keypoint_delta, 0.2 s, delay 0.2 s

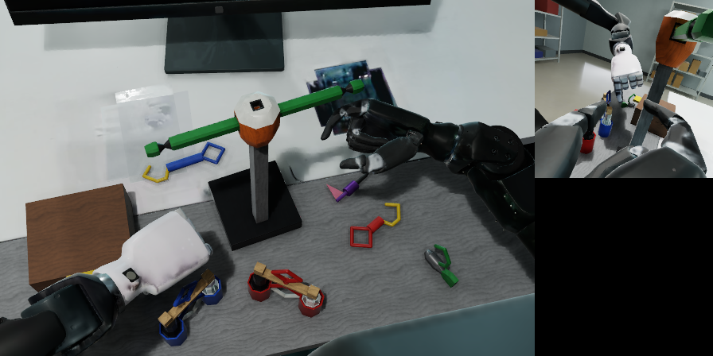R 90 641 392, -83 -2 -56, -54 -25 80, 36, tips 3 85 174, 5 144 186, -7 91 119, -27 92 121, -46 95 119. L -108 760 284, 6 97 25, 85 -18 49, 0, tips 14 113 161, 16 140 167, 22 103 108, 41 105 108, 58 110 104. Camera 868, 0 88 48, 100 0 0

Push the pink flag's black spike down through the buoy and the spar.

R513496501539613509528621491t500501500i500500500 L500500500t500499500i500499500
